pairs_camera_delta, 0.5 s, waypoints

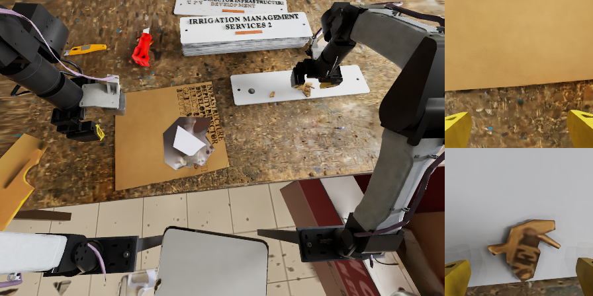R 288 -208 657, -3 27 96, 100 -1 3, 82. L -292 -68 473, 9 34 94, 12 93 -35, 74. Camera 564, 2 -37 -93

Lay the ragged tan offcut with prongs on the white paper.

R: position x=+0 y=+5 z=+17 rotation rx=+0.1 ry=-0.1 rz=-0.1 grip=-1 | L: position x=-48 y=-12 z=-38 rotation rx=+1.1 ry=+0.8 rz=-13.2 grip=+1
